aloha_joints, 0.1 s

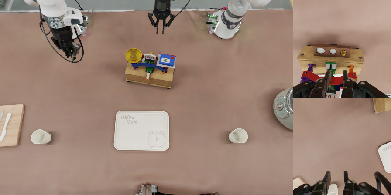R joints 32 -28 -1 -140 -15 120 -116, 406 -341 338, 24 -11 -96, 42 91 0, 25. L joints -56 -13 -22 -140 36 133 84, 206 71 257, 51 -5 -86, 8 100 -1, 23. Camera 852 20 1050, -33 -2 -94, -1 100 -2
[-0.977, -0.223, -0.376, -2.450, 0.623, 2.328, 1.471, 0.27, 0.554, -0.494, -0.021, -2.442, -0.268, 2.096, -2.020, 0.29]

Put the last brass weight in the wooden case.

[-0.989, -0.254, -0.367, -2.473, 0.577, 2.327, 1.519, 0.27, 0.554, -0.494, -0.021, -2.442, -0.268, 2.096, -2.020, 0.30]
